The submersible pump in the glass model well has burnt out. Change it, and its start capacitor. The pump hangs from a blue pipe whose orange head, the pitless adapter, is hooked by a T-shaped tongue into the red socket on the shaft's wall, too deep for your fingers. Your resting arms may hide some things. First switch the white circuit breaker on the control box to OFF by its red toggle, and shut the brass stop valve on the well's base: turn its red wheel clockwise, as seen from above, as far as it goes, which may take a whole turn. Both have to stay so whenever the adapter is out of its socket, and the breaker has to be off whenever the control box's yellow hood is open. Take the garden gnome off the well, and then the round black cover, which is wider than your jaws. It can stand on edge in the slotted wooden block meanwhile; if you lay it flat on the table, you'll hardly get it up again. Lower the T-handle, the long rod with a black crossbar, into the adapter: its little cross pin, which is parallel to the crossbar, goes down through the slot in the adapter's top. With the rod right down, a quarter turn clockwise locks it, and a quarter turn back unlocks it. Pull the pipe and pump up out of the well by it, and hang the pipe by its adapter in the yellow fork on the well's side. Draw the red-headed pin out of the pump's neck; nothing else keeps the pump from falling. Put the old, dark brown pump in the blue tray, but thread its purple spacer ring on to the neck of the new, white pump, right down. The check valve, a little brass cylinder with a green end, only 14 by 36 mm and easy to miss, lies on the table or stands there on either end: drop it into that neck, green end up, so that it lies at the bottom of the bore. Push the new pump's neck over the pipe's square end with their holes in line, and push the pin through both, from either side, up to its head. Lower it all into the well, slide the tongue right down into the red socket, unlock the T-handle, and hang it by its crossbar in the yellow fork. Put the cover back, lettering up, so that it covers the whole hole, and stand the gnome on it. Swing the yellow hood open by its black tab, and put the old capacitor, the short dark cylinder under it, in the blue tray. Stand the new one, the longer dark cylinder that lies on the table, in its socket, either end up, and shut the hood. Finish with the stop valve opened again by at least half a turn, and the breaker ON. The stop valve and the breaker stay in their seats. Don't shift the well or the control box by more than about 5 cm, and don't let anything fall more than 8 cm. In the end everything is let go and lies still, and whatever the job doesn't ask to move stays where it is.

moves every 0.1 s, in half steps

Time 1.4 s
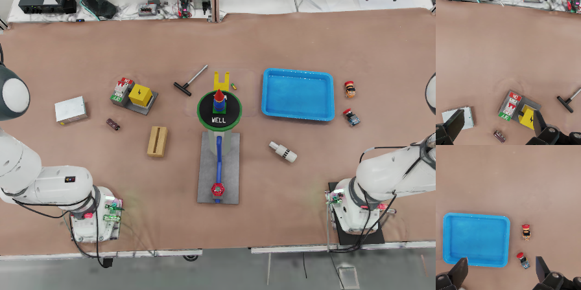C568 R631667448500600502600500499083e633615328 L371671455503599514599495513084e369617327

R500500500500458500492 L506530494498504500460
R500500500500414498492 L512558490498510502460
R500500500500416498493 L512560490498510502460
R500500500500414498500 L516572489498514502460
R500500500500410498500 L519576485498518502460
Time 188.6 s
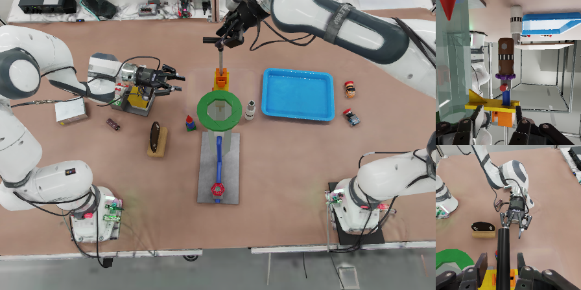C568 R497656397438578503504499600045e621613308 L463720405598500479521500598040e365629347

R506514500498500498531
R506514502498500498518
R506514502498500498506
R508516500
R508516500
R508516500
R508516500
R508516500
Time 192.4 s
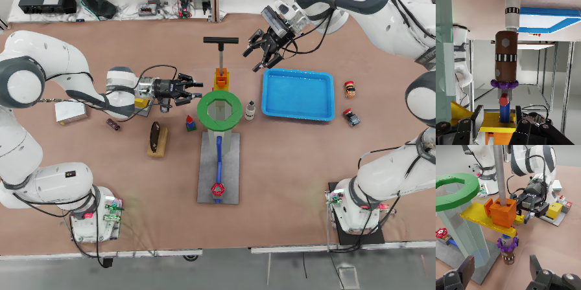C568 R522700409429560463455502589070e621618334 L482720398600499496504503600040e372625342

R473582533492474512500 L506498502506494500500
R477568529492478510500 L506498504506494500500
R475574525490478510500 L506498502506494500500
R475580521490476510500 L506498502506494500500
R473586517492474510500 L506498502506496500500
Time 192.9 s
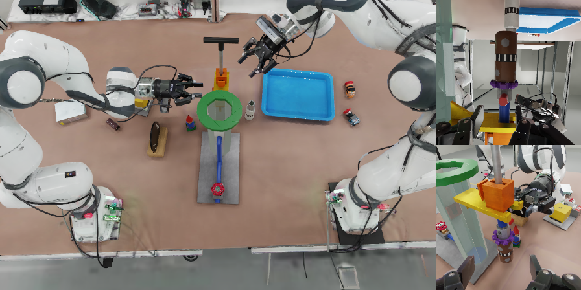C568 R519713412429554454446501584070e619624347 L482720398600499496504503600040e372625342

R477574515494476508500 L506498502506496500500
R474568507494478506500 L506498502506496500500
R472558499494478504500 L506498502506496500500
R472550493494480504500 L506498502506496500500
R474544491496480502500 L506498502506496500500
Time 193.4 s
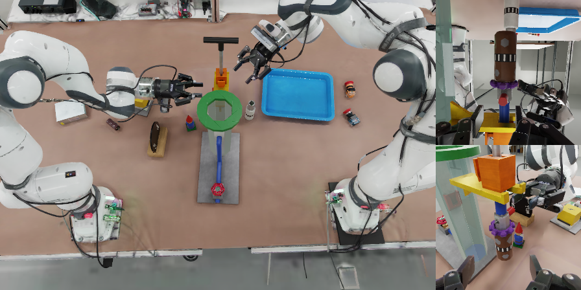C568 R516723411431550447439500579070e616631356 L482720398600499496504502600040e372625342

R478538493496482502500 L506498502506496502500
R484534495496484502500 L506498500
R486530497496486502500 L504498498
R488530498496486502500
R486530497496486500500
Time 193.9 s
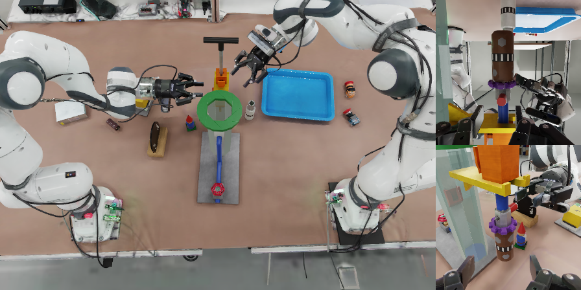C568 R514727410432548444436499577070e615634359 L482720398600500498502500600040e373625341

R486530497496486500500
R486524497496488500500
R490520500496488500500
R492516502496490500500
R494514502496490500500
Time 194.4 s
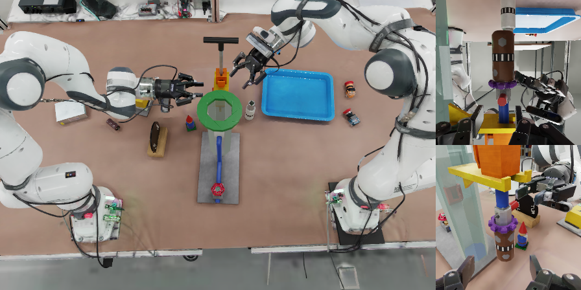C568 R513729409433547443435499576070e614636361 L482720398600500498502500600040e373624341

R494512502496490500500
R494512502496490500500
R494514502496490500500
R496514502496490498500
R496514502496492498500
R496514502496492498500
R496514502496492498500
R496514502496492498500
R496514502496492498500
R494512504496492500500
R494506508
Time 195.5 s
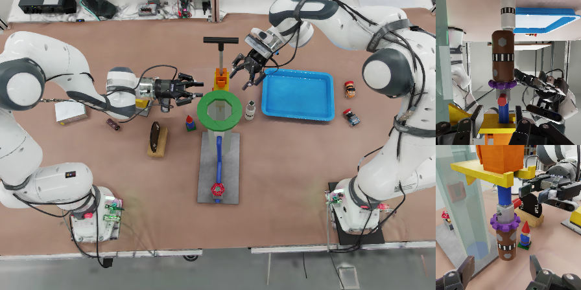C568 R513731409435547440432499573070e613638362 L482720398600500498502500600040e373624341

R496502508
R500496506
R502494504
R504492502
R504492502
R504492502
R504492502
R504494502
R504494502
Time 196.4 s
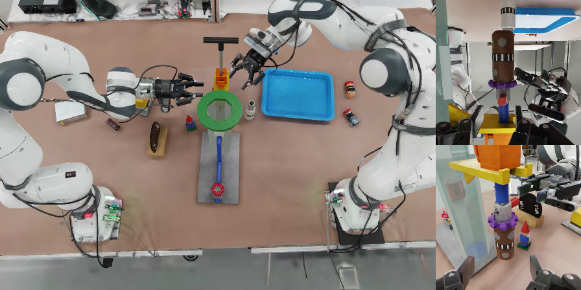C568 R512731410435547440431499573070e613639364 L482720398600500498502500600040e373624341

R502494502
R502496500
hold
hold
hold
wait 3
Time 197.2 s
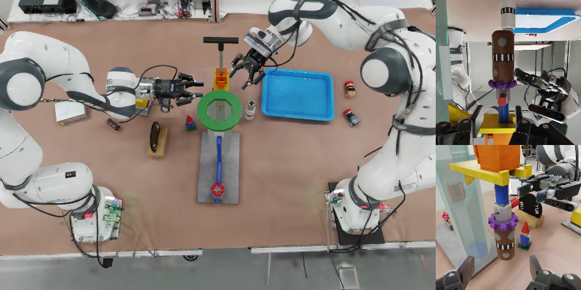C568 R512731410435547439432500573070e613639364 L482720398600500498502500600040e373624341

hold
hold
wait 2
R489510484500516500500 L512500500
R477520467500530500500 L524500501
R462530451500542500500 L536500499498498498500
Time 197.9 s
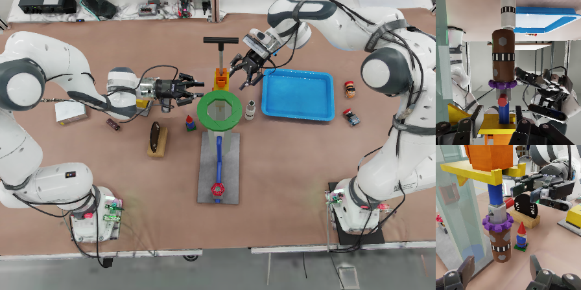C568 R509732409431545443437501577070e613639363 L484720398600500498502501600040e373624341

R464534435502544498500 L542502502
R484524441506534496500 L534504503
R492520450508522496500 L532506507
R493516464508514496500 L530506511
R489516474508510498500 L530506513
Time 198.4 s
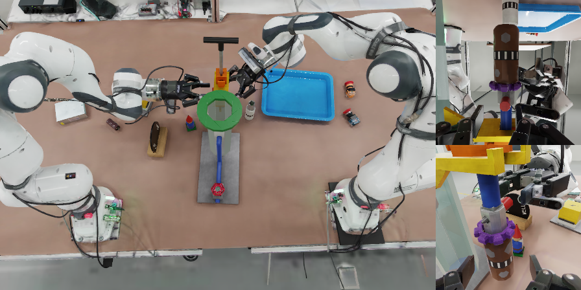C568 R502737401424545453448503586070e613634358 L489719396600500499501501600040e375624340

R491514482508508500500 L526508513
R491514484508508500500 L524508513
R491516486508508500500 L522510513
R491518486508508500500 L520510513
R491518486508506500500 L520508513
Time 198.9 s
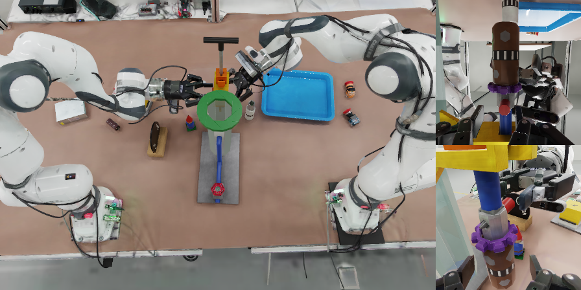C568 R499738398424546454449503586070e611634358 L492719396600500499501501600040e376625341

R491520486506506500500 L520508513
R488520488506506500500 L522508513
R490520490506506500500 L520508513
R492520494506506500500 L516508513
R496518496506508500500 L512508512
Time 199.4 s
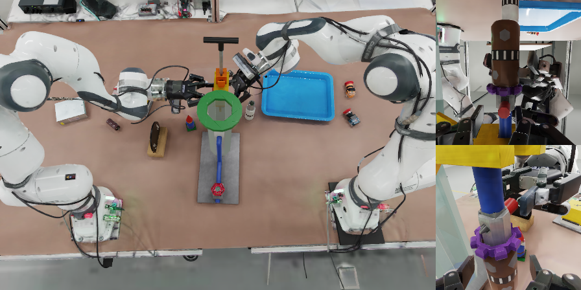C568 R497739397425546454449503586070e610634358 L494719396600500499501501600040e377626342

R498514500506508502500 L510508512
R500514500506506502500 L508508510
R502514498506506502500 L506506508
R502514498506506502500 L504504504
R502514498506506500500
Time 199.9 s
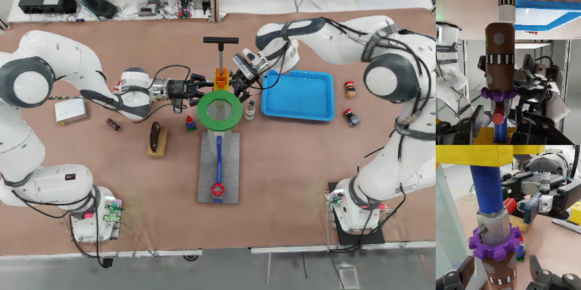C568 R497740397424546454449503586070e610634358 L495720398600499499501501600040e376627345

R502514498506506500500
R502514498506506500500 L500496496
R502514498506506500500 L498496496
R502514498506506500500 L498498496
R504512496504504500500 L498498498
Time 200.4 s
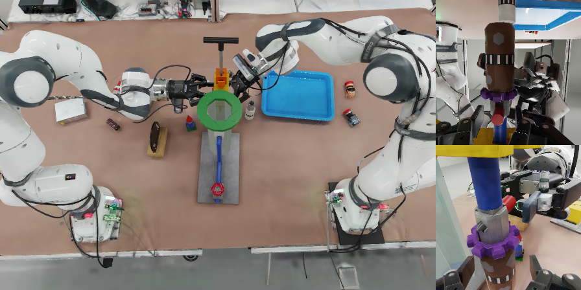C568 R497741397423546456451501587070e610634357 L495720398600499499501501600040e376628345

R504506496 L496498498
R506500500 L496498498
R506496502 L496498498
R504496504 L496498498
R504496502 L496498498
R506496502 L496498498
R506496502 L498498498
R506496502 L498498498
R506496502 L498498498
R506496502 L498498496
R506496502 L498498496
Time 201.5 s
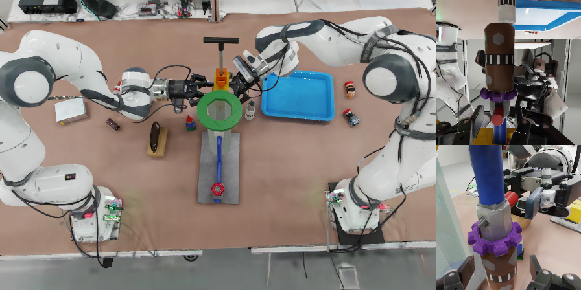C568 R497742397423546456451501587070e610634357 L495720398600499499501501600040e376628345

R504496500 L498498496
R504496498 L498498496
R502494498 L498498496
R502496496 L498498496
R502496498 L498498496
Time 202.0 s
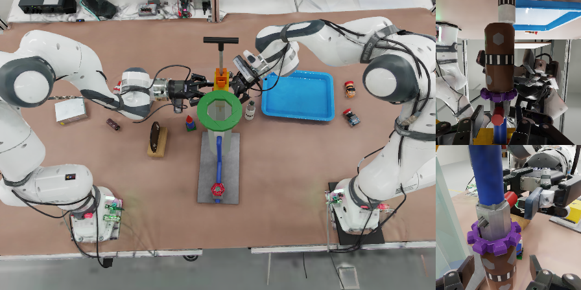C568 R497742397423547457451500587070e609634357 L495720398600499499501501600040e376628345

R504498498 L498498496
R504498498 L498498496
R504498498500500500460 L498498496502500502460
R502498498500500500460 L498498496502500502460
R502496498500500500460 L496498498502500502462
R502496498500500500460 L496498496500500502477
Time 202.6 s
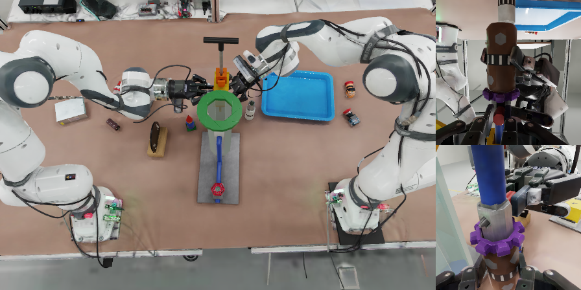C568 R497742397423547457451500587041e609634357 L495720398600499499501501600014e376628345

R502496498500500500460 L496498498500500502486
R502496498500500500460 L496498498500500500486
R502496498500500500460 L496498498500500500486
R502496498 L496498498
R502496498 L496498498
R502496498 L496498498
R500496498 L496498498
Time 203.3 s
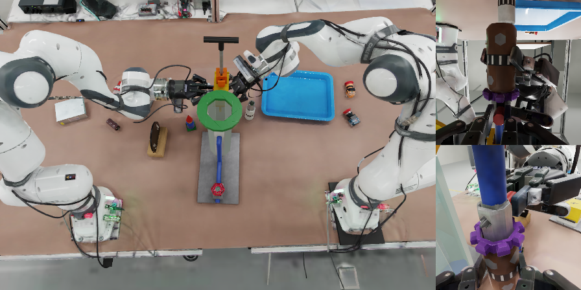C568 R497742397423547457451500587041e609634357 L495720398600499499501501600014e376627345

L496498498
L496498498
L496498498
L496500498
hold
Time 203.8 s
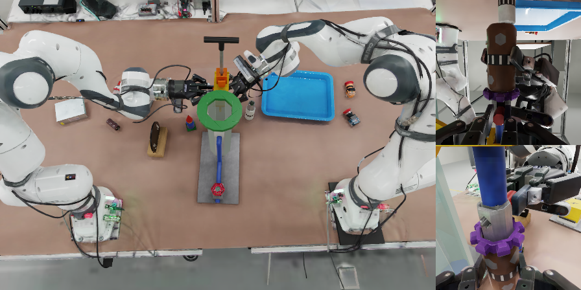C568 R497741397423547457451500587041e610634356 L495720398600500499501500600014e376627344

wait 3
L484500501
L470500501
L460500501
L452498500
L448500500
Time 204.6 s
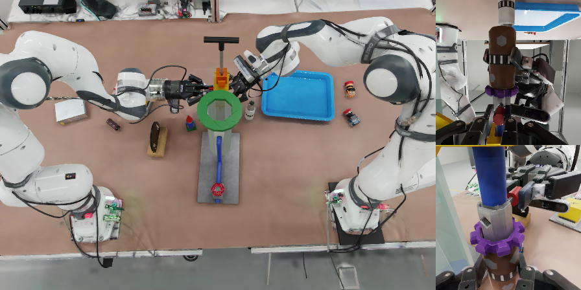C568 R497741397423547457451500587041e610634356 L491720398600499500500501600014e375626343

L446500500
L438500500
L434500500
L448496496
L454494492
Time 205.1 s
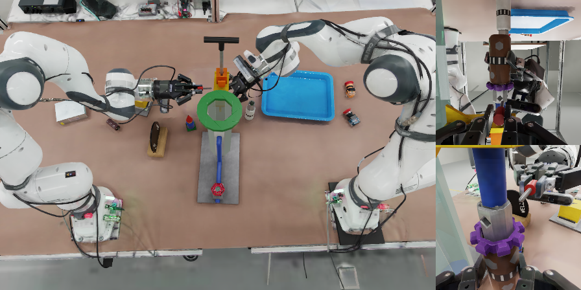C568 R497741397423547457451500587041e610634356 L480721399600500502498500600014e372624341

L462494491498506500490
L466494491498506500490
L470492491498506500490
L474492491496506500490
R500504500 L482492491496506500490
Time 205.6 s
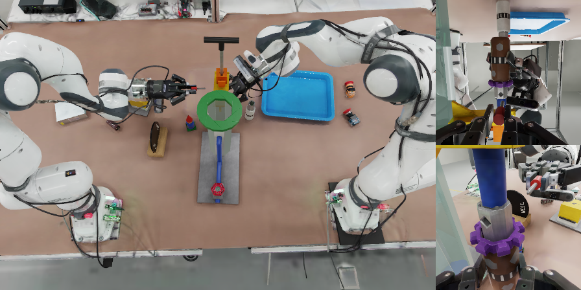C568 R497741396423547457451500587041e610634356 L474721399600500501499499600014e371623339

R500508500 L490494492496506500490
R500512500 L494494492496506500490
R500514500 L496494492496506498490
R500518500 L496494492496506498490
R500522500 L496494492496506498490
R500522500 L498494494496506500490
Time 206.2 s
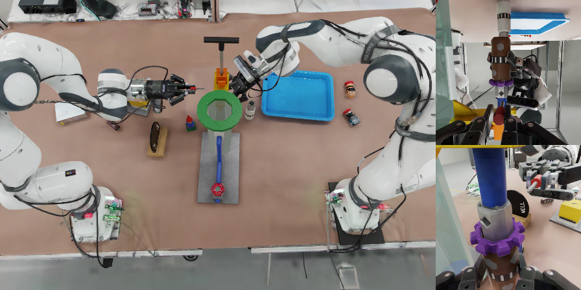C568 R497741396423547457451500587041e610634356 L474721399600500501499499600014e371623339

R500522502 L498494494496506500490
R500520502 L498494496
R500520502 L498494498
R500520502 L498494498
R500520502 L498494498
R500520502 L498494498
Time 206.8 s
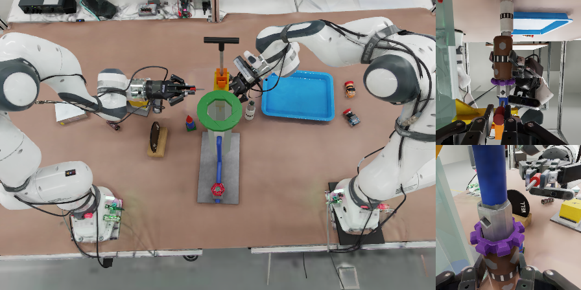C568 R497742396423547457451501587041e609634357 L474721398600500500500500600014e371623339

R498518504 L498496500
R498516504
R498510506
R498506508
R498504508
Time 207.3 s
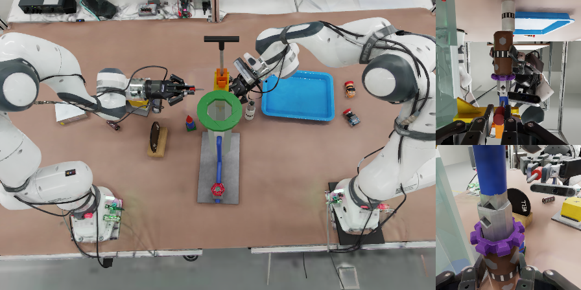C568 R498744395423546456451501587041e609635357 L473720398600500499501501600014e371623338

R498504508
R498504508
R498504508 L502498504
R498504508 L502498504
R498502508 L502498504
R498502506
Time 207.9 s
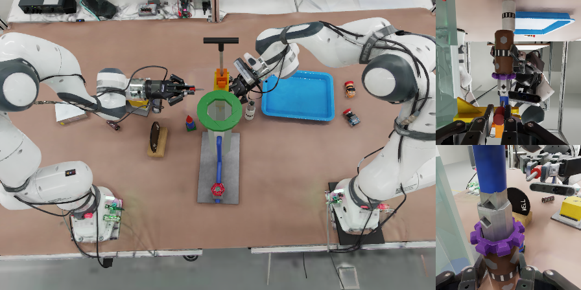C568 R498744396423547457451501587041e609635357 L473720398600500499501501600014e371623338

R498500506
R498500506
R498500506
R498498506
R498498506
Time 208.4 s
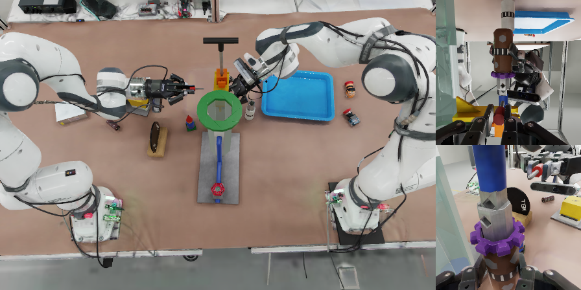C568 R498744396423547457451501587041e609635358 L473720398600500499501501600014e371623338

R498498506
R498498506
R498498506
R498498504
hold
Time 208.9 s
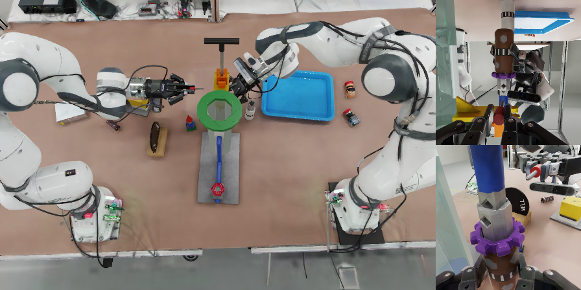C568 R497744396423547457451500587041e609635358 L473720398600500499501501600014e371623338

hold
hold
hold
hold
hold
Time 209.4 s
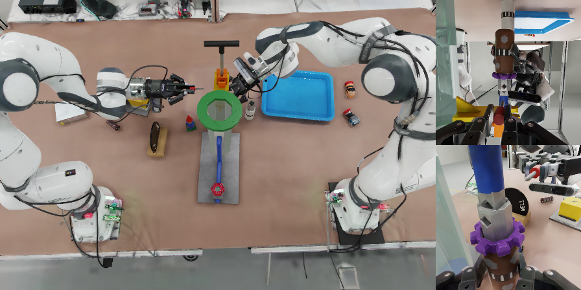C568 R497744397423547457451500587041e609635358 L473720398600500499501501600014e371623338

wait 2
R500512500
R500522500
R500530500
R500536500
R504536504
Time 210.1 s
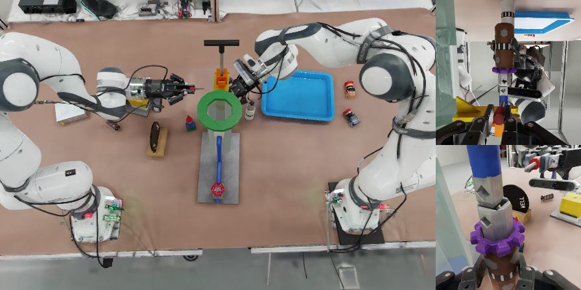C568 R497747397423547457452502588041e609637359 L473720398600500499501501600014e371623338

R506532508
R521522527
R536512545
R552496562
R562482566
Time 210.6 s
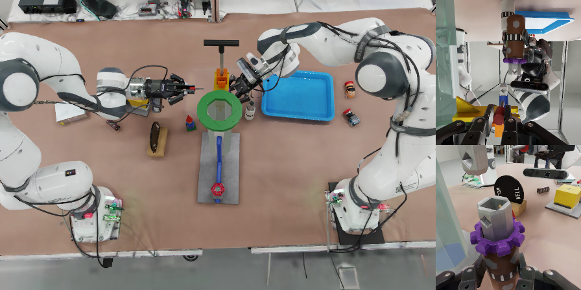C568 R502751404423548458452500588041e609639362 L473720398600500499501501600014e371623338

R550478548
R550474546
R552470544496498500490
R551470542
R560470546
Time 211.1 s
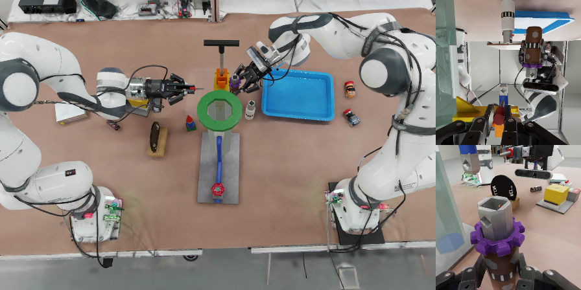C568 R512748415423548459452499588041e613640364 L473720398600500499501501600014e371623338

R568470547
R566472542
R575480537494500500490
R583486531494500500490
R587492525494500500490
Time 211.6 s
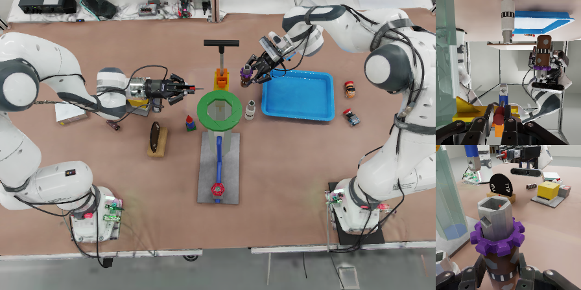C568 R525745425423549459453500588041e618640366 L473720398600500499501501600014e371623338

R591496521
R593498519
R593500517
R572500511
R572500511
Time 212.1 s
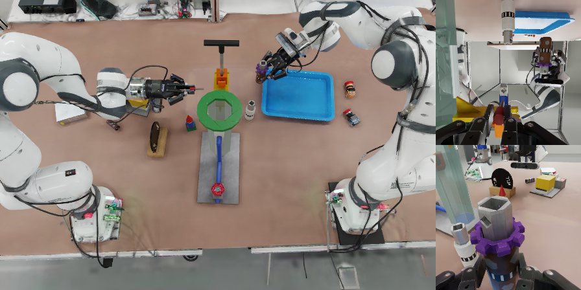C568 R541746430423549460455502589041e624640367 L473720398600500499501501600014e371623338

R576502513
R586504515
R572502513
R574504513
R578506515498496504490
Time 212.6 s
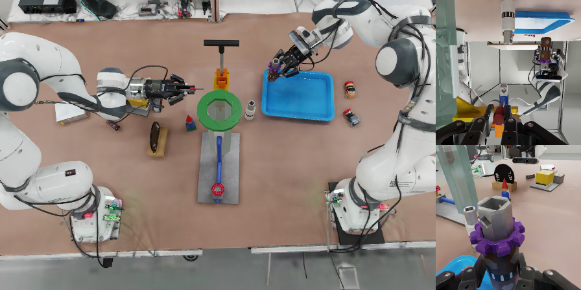C568 R555748434423549460455502589041e628642369 L473720398600500499501501600014e371623338

R586510515
R570506513
R560526510
R552546508
R548560504498496504490
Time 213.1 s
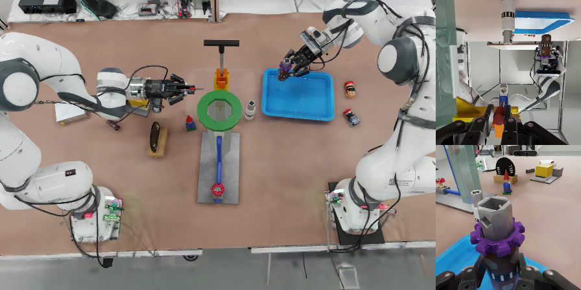C568 R567754438423550460455502589041e632645372 L473720398600500499501501600014e371623338

R536550501498496504490
R524546499498496506490
R512540496498496506490
R508536496500496504490
R506532494
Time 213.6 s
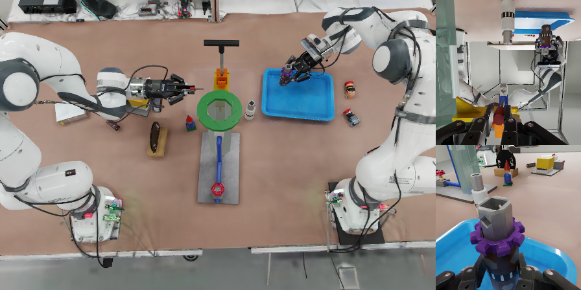C568 R571764438423549459455504589041e633652377 L473720398600500499501501600014e371623338

R506526496
R506522496
R506518498
R506518496
R504518496
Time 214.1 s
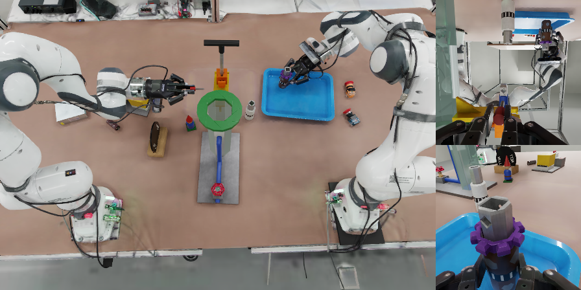C568 R571769438423548459455503589041e633655378 L473720398600500499501501600014e371623338

R504518496
R504514496
R504508496
R504502496
R504500496
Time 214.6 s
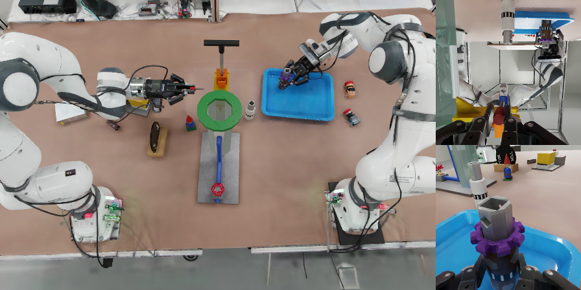C568 R571771438423548459455503589041e634656379 L473720398600500499501501600014e371623338

R504500496
R504500496
R504500496
R504500496
R504500496
R504500496
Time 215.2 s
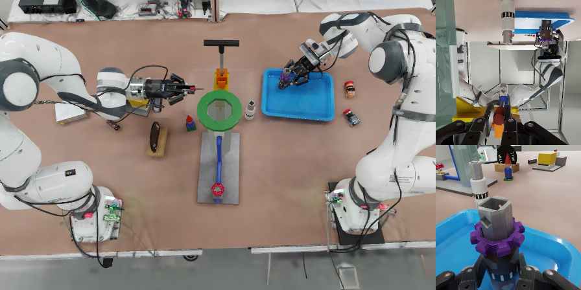C568 R571771438423548459454502589041e634656379 L473720398600500499501501600014e371623338

R504500496
R504500496
R504500496
R502500496
R502500496498500500537
R502500496498500500537
R500500496498500500537
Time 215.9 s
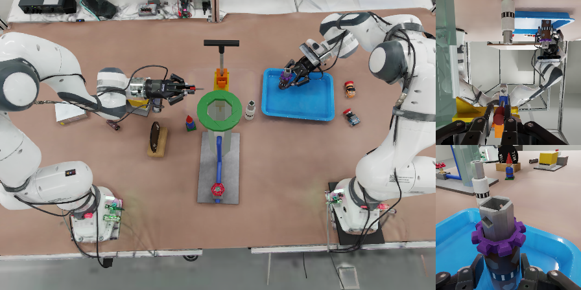C568 R572771438423549458453502588054e634656379 L473720398600500499501501600014e371623338

R498500498498500502530
R496498498498502502518
R496500500500502502505
R494500502
R494498502
R494498500
R494498500
R494498500
R494498500
R494498500
R519478515498506498500
R543458528496510494500
